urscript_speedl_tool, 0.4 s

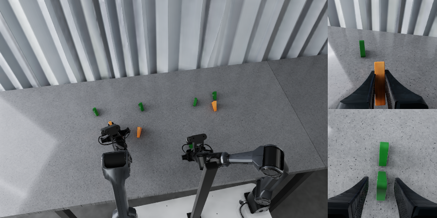R 141 1167 617, -12 80 59, 98 -1 20, 39. L -266 1155 758, -40 21 89, 91 -3 42, 13. Camera 1206, 0 80 60, 100 0 0

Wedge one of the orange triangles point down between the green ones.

speedl(in_tool([0.124, 0.060, -0.005, -0.02, -0.03, 0.05]), a=5) # right
rq_move(152) # right
speedl(in_tool([0.088, 0.073, -0.075, -0.31, -0.20, -0.34]), a=5) # left
rq_move(255) # left
